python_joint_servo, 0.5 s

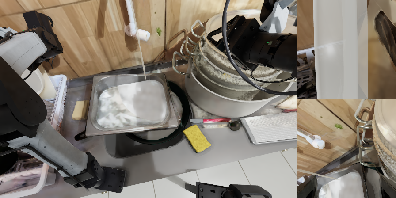R joints 6 68 72 -32 -23 33, 354 -123 483, 76 48 -44, 11 -76 -64, 69. L joints 27 107 90 -32 -69 -38, 319 566 404, -21 94 -28, 97 17 -17, 12. Camera 34 -4 716, 50 15 -86, 15 -98 -9
right.servo_j([0.112, 1.192, 1.252, -0.563, -0.404, 0.582])
right.gripper.move(0.069)
left.servo_j([0.466, 1.869, 1.563, -0.566, -1.202, -0.666])
left.gripper.move(0.012)

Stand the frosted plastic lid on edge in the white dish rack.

right.gripper.move(0.070)
left.servo_j([0.458, 1.870, 1.416, -0.423, -1.203, -0.681])
left.gripper.move(0.000)
